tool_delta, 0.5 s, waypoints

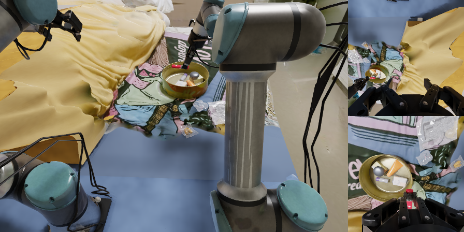R 53 562 961, -33 94 6, -21 -1 -98, 21. L -338 312 692, 5 88 48, -100 2 7, 88. Camera 735, 0 68 73, 100 0 0

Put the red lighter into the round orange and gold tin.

R520464563502500503480
